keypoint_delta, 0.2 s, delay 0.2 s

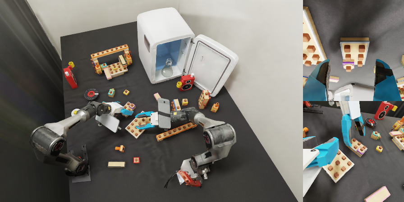R -63 935 415, -90 42 10, 0 -23 97, 46. L -149 976 525, 30 87 40, -81 1 59, 89. Camera 1030, 1 86 51, 100 -1 0

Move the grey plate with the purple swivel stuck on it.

R500500500500499505500501496 L503518503504501497497501503
